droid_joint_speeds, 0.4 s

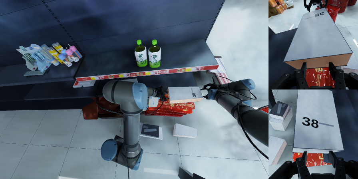R joints -85 -135 -88 -41 127 -109, 705 -221 609, 4 62 -78, 90 32 30, 61. L joints -83 -130 -123 8 46 71, 599 60 604, 39 -67 -64, -92 -34 -21, 61. Camera 121 39 1493, 42 35 -84, 38 -90 -19

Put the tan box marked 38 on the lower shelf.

[0.02, -0.10, 0.20, -0.09, 0.00, 0.02, 0.31, 0.02, -0.05, 0.15, -0.12, -0.01, 0.02, 0.32]
